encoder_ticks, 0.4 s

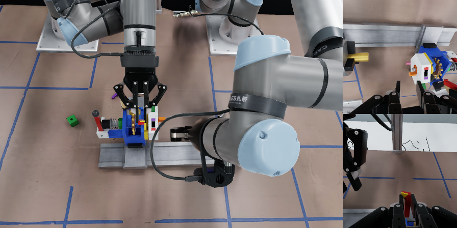R joints 118 -76 113 -174 -110 17, 573 -25 246, 75 1 -66, 3 -100 1, 16. L joints -96 -130 -50 -118 72 -8, 607 87 239, -47 -27 -84, 16 -96 22, 28. Camera 869 17 792, -49 6 -87, 2 100 5
3392,1183,3334,74,794,2245,16,952,573,1482,702,2863,1961,28

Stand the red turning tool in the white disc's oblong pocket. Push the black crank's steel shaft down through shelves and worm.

3416,1213,3312,73,776,2262,0,952,573,1482,702,2864,1961,28
